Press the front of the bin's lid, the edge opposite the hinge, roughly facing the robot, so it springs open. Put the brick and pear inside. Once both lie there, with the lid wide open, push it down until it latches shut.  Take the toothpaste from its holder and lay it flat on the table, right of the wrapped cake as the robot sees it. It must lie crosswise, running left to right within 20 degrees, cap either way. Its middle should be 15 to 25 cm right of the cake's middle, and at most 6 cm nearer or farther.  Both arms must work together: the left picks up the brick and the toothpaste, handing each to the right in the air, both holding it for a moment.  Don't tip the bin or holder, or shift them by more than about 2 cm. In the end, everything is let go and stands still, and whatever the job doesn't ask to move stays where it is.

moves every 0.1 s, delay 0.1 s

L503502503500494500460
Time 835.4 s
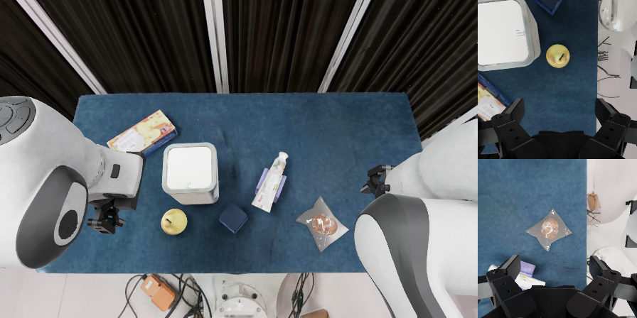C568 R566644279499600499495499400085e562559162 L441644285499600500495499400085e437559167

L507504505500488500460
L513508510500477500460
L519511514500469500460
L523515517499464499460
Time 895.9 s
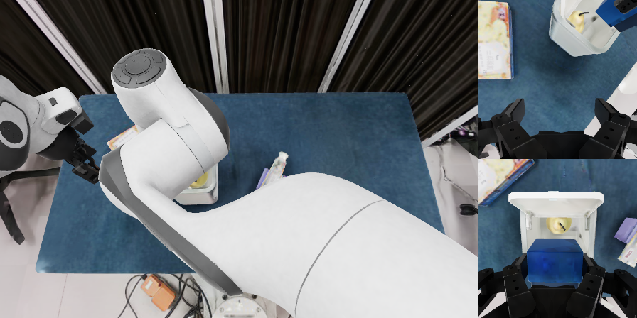C568 R467653312496600501600504503062e546557224 L420652307522597496563483424085e436550199

R502514502498499496490 L488495521505497505500
R502515501498499496490 L490496519504498504500
R502515501498500496490 L493498514503499503500
R502515501498500496490 L494500510502499502500
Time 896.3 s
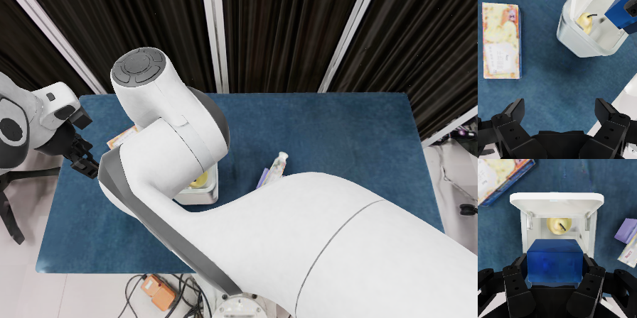C568 R466653312496600501600504504062e546557224 L419650310519598499565487425085e436550200

R502515501498500496490 L495501508
R502515501498500496490 L496500507
R502515501498500496490 L496500507
R501514502498500496490 L496500507
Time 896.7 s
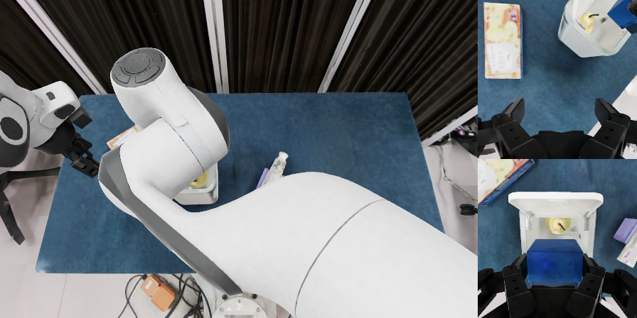C568 R467654312498600501600502504062e545557225 L418651311519598499565487425085e436550200

R499511502 L496500507
R497506502 L496500507
R496502501 L496500507
R497500500 L497500506
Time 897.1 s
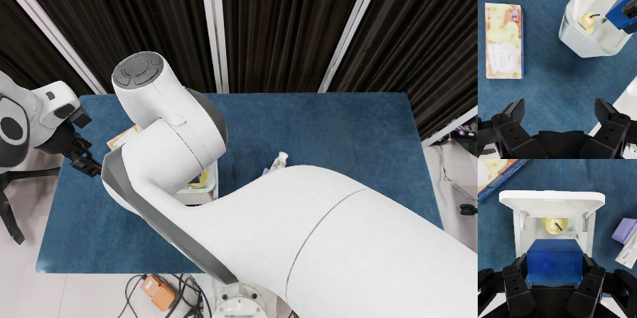C568 R467657312500600499600500505062e544558227 L418650311519598500565488425085e436550201

R498499500 L498500504
L499500503
hold
hold
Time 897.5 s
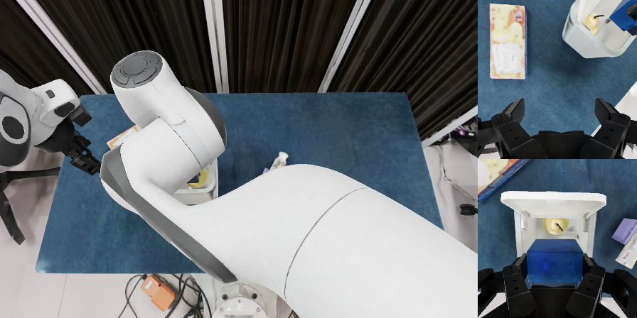C568 R467657312500600499600500505062e544558227 L417651313518598501566489425085e436550201

hold
hold
hold
hold
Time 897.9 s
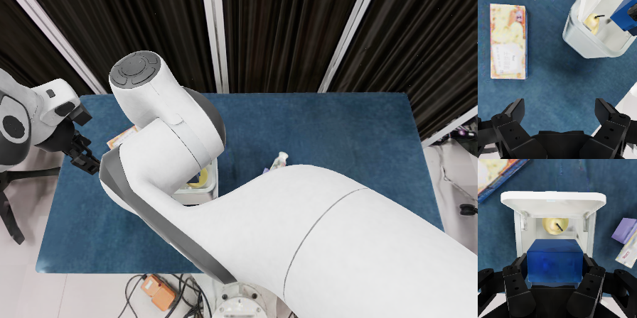C568 R467657312500600499600500504062e544558227 L417651313518598501566489425085e436550202

hold
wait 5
R500507500
R499515500
R499528499
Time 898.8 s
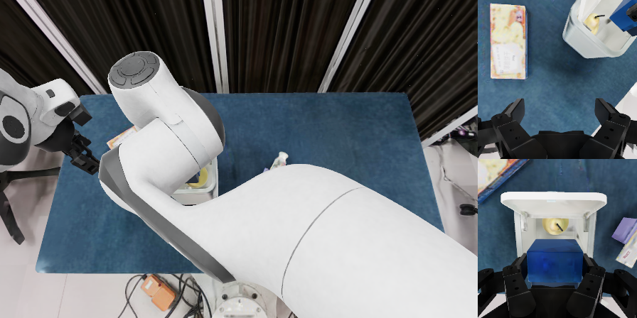C568 R467657312501600499600499504062e544559228 L417651313518598501566489425085e436550202

R499539500
R498546500
R499549499
R500542499
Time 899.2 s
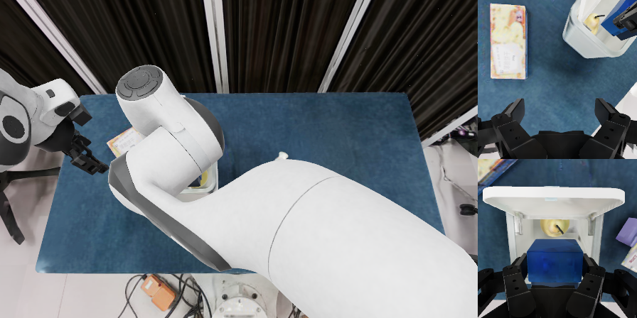C568 R467669312502600498600498504062e542561232 L417651313518598501566489425085e436550202

R500533499
R501523499
R501517500502500502490
R501512499502500502490
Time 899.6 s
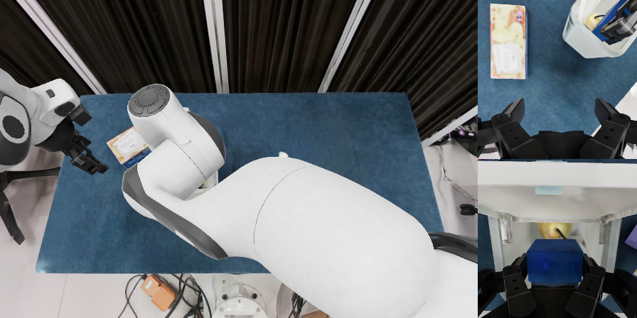C568 R467678312502600497600498504062e540563235 L417651313518598501566489425085e436550202

R501510499502500502490
R501507499502500502490
R501505499502500502490
R501503500502500502490
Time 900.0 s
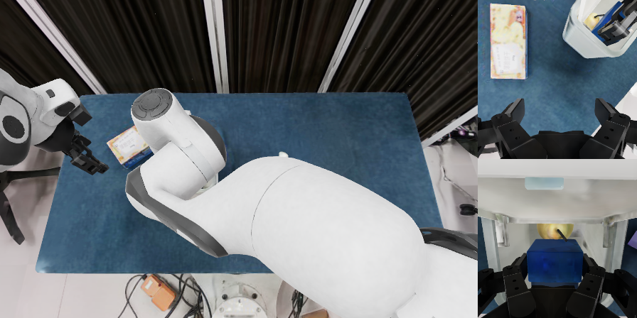C568 R467680312501600497600499504062e540564236 L417651313518598501566489425085e436550202

R501502500
hold
hold
R501502499
R501502499
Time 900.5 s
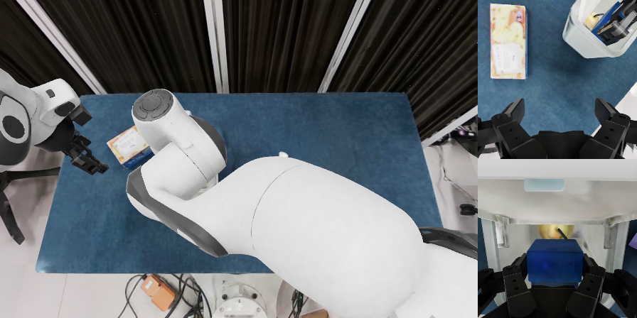C568 R466681313500600498600500504062e540564236 L417651313518598501566489425085e436550202

R502500498
R502499498
R502498499
R502498499
R502498499
R502498499501500500514 L500499500500500500460
